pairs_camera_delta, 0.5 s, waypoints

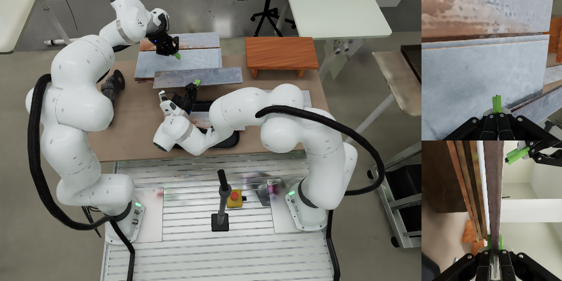R -59 -258 1112, 41 -83 39, -1 -43 -90, 10. L -152 -391 1136, 52 34 79, 85 -27 -45, 0. Camera 1069, -2 -42 -91

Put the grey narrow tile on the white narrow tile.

R: position x=+92 y=+16 z=-20 rotation rx=-0.2 ry=+0.0 rz=+0.0 grip=-10 | L: position x=-1 y=-7 z=+5 grip=-1
